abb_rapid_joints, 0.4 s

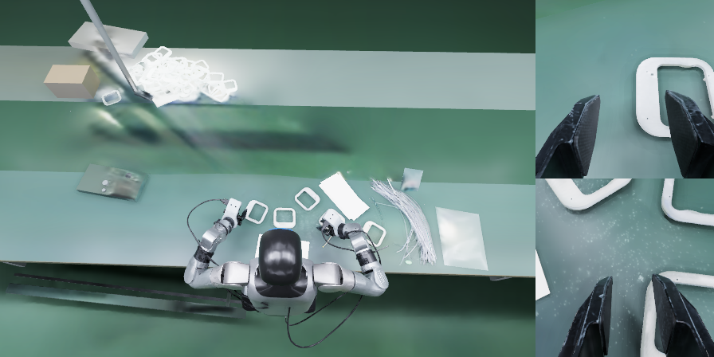R joints 1 -60 3 -20 33 32 47, 242 -170 35, 38 64 -67, 82 -56 -6, 28. L joints -6 53 9 -38 -65 61 10, 294 162 67, 75 -32 -58, -39 -92 0, 43. Camera -145 32 1188, 46 2 -89, 2 -100 -1
T_ROB_R: MoveAbsJ [0.6,-59.8,2.6,-19.9,33.2,31.8,47.2], vmax, fine, tool0;
T_ROB_R: g_MoveTo 27.5;
T_ROB_L: MoveAbsJ [-5.7,53.4,8.8,-38.2,-65.0,61.4,9.5], vmax, fine, tool0;
T_ROB_L: g_MoveTo 43.1;

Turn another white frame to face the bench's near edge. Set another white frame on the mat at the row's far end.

T_ROB_R: MoveAbsJ [14.5,-59.8,-10.1,-21.7,35.0,27.3,44.8], vmax, fine, tool0;
T_ROB_R: g_MoveTo 28.1;
T_ROB_L: MoveAbsJ [-15.7,48.6,-0.1,-34.4,-68.8,69.1,19.5], vmax, fine, tool0;
T_ROB_L: g_MoveTo 42.2;
